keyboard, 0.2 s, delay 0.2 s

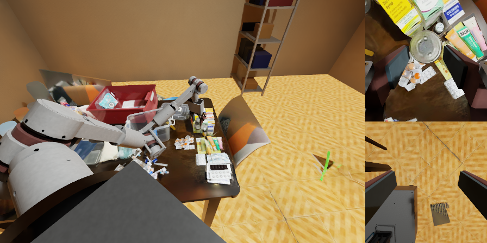R 555 641 -12, 15 96 23, 77 3 -63, 78. L 82 641 717, 13 97 19, 83 0 -56, 48. Base. Head 40 41. Camera 806, -1 67 75, 100 2 0

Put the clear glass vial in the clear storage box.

L> a44 r29 w9 e9 x5 B 0 0 -0.1
